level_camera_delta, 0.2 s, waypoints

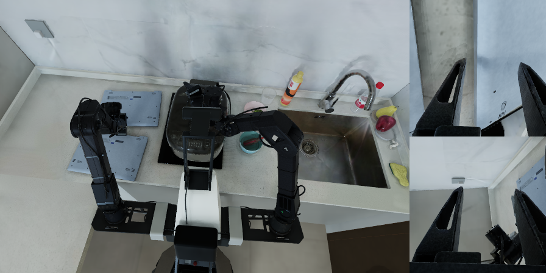R -56 665 556, -51 21 83, 17 97 -14, 45. L -377 947 571, -2 83 56, 0 -56 83, 45. Camera 988, 2 88 47, 100 -2 0

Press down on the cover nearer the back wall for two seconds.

R500500500500500500501 L500470503502500500499
